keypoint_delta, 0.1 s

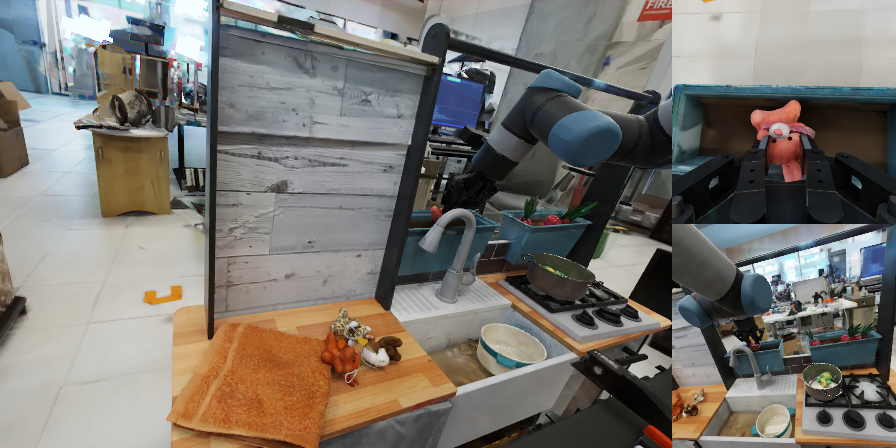R 295 198 682, -27 93 26, 89 13 44, 24. Camera 504, 6 37 93, 99 -15 0

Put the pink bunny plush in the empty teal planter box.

R499516499521503509479497487
